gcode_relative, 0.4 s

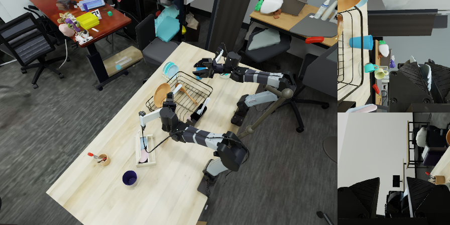R 347 -164 320, 84 54 3, 5 -1 -100, 39. L 380 61 292, 48 -87 -7, -2 -8 100, 9. Camera 63 583 1060, 29 -46 -84, -85 -53 0

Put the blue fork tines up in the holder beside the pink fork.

T1 G91 G1 X10.5 Y-77.4 Z8.3 A0.2 B0.0 C-11.7 S43.2
T2 G91 G1 X-38.0 Y-6.7 Z-2.3 A19.3 B-4.1 C-4.4 S0.0
